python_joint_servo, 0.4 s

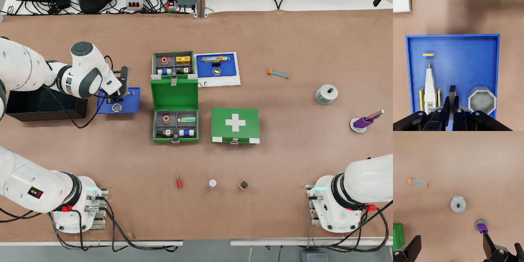R joints -2 1 -4 -90 -1 85 -2, 532 -585 465, -9 -1 -100, -6 -100 2, 89. L joints -25 5 8 -151 2 157 70, 418 402 74, 2 1 -100, -100 -1 -2, 9. Camera -99 25 1034, 35 1 -94, 0 -100 -1
right.servo_j([-0.037, 0.009, -0.077, -1.563, -0.011, 1.488, -0.040])
right.gripper.move(0.089)
left.servo_j([-0.444, 0.090, 0.139, -2.627, 0.031, 2.737, 1.224])
left.gripper.move(0.009)

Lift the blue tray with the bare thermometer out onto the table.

left.servo_j([-0.397, 0.276, 0.101, -2.515, -0.054, 2.800, 1.319])
left.gripper.move(0.000)
